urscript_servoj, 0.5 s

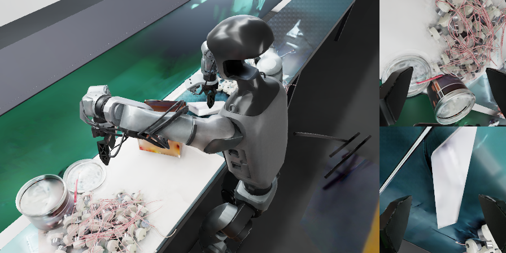R joints -104 -66 104 -5 96 61 7, 239 -186 71, -1 0 -100, 70 -71 -1, 72. L joints -126 62 -137 36 -28 -46 -90, 272 271 176, -27 28 -92, -61 69 39, 81. Camera -207 530 833, 40 -54 -74, -80 -60 0
servoj([-1.8116, -1.1441, 1.8117, -0.0807, 1.6728, 1.0669, 0.1159]) # right
rq_move(29) # right
servoj([-2.2014, 1.0821, -2.3855, 0.6288, -0.4848, -0.8098, -1.5784]) # left
rq_move(3) # left

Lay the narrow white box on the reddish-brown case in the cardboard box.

servoj([-1.7542, -1.1120, 1.8232, -0.0494, 1.6505, 1.0126, 0.0925]) # right
rq_move(1) # left
